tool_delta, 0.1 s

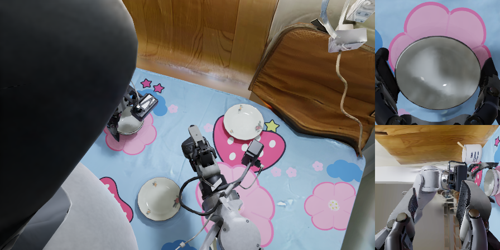R 12 741 335, -34 0 94, 0 100 0, 52. L -157 923 446, 33 90 -29, -58 -5 -81, 103. Camera 950, 0 90 43, 100 0 0

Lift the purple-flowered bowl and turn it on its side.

R500500500500500500499 L504501489500500500493
